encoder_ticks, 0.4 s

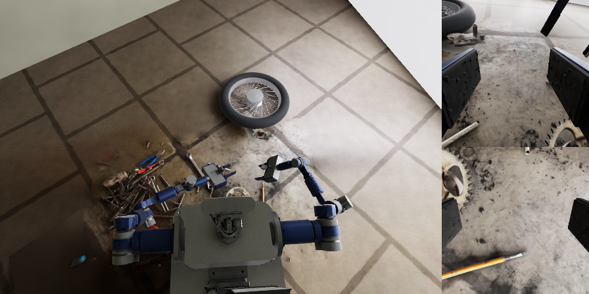R joints -73 56 66 -84 65 68 -58, 451 -249 175, 20 50 -84, 93 -38 0, 86. L joints -108 -87 156 -67 -105 4 81, 469 -70 211, 43 -85 -31, -87 -48 10, 54. Camera -140 31 1600, 49 -3 -87, -6 -100 0
1213,2682,2801,1094,2783,2826,1389,86,817,1062,3824,1289,855,2090,2969,54

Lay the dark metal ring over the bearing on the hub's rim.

1213,2682,2801,1094,2783,2826,1389,86,806,1142,3859,1265,623,1903,3042,54
